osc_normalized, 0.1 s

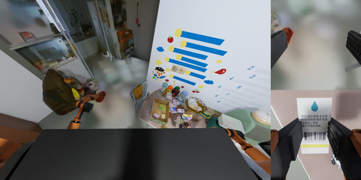R 154 -649 118, 1 1 -100, 63 -78 0, 29. L 561 398 361, 76 1 -65, 0 -100 -2, 73. Base. Camera 58 -1 1055, 62 -1 -78, -1 -100 0

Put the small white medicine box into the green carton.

[0.088, 0.066, 0.096, 0.002, -0.012, 0.108, 0.39, 0.000, 0.000, 0.000, 0.000, 0.000, 0.000, -1.00, 0.000, 0.000, 0.000]
